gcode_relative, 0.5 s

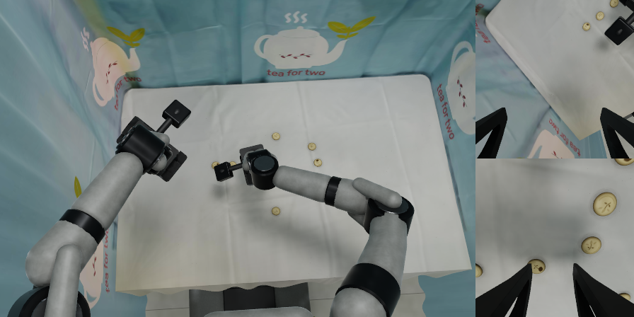R 430 -26 53, 2 1 -100, 98 20 2, 39. L 399 196 351, 29 2 -96, -63 -75 -20, 89. Camera 55 21 1258, 33 0 -94, -5 -100 -2

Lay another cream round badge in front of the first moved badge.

T1 G91 G1 X-6.5 Y-23.9 Z-20.5 A0.1 B-0.1 C0.0 S39.6
